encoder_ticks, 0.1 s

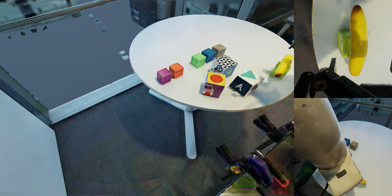R joints -63 17 18 -142 22 175 9, 384 -388 137, 29 -13 -95, 93 26 26, 88. Camera 250 416 526, 57 -28 -78, -50 -86 -6
1329,2241,2258,432,2299,4041,2151,88

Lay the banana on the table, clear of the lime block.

1353,2318,2243,466,2288,4087,2156,88
